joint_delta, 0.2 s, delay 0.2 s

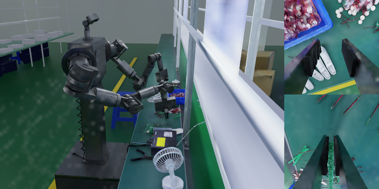R joints 151 -106 -97 -33 -3 86 113, 522 34 44, 14 20 -97, -97 -17 -17, 7. L joints 46 73 -68 -106 -27 132 -23, 491 405 159, 20 -7 -98, -37 -93 0, 31. Camera 513 -1777 891, -10 93 -34, 99 10 0

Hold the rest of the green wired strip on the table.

R500500500500500500500495 L482488656557442278605499
